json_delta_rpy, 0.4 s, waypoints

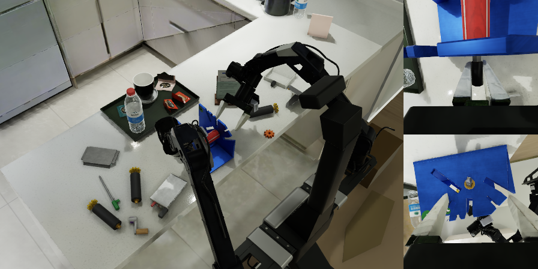R 405 -83 109, -7 74 -67, -99 5 16, 98. L 425 100 71, 23 -51 -83, -95 6 -30, 17. Camera -235 649 1148, 48 -45 -75, -69 -73 0

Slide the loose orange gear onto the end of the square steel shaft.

{"right": {"position": {"x": 0.4, "y": -0.4, "z": 0.1}, "rotation": {"roll": 0.1, "pitch": -0.1, "yaw": 0.0}, "grip": 1.00}, "left": {"position": {"x": -0.8, "y": -10.3, "z": -0.1}, "rotation": {"roll": -0.5, "pitch": 0.0, "yaw": -0.3}, "grip": 0.02}}
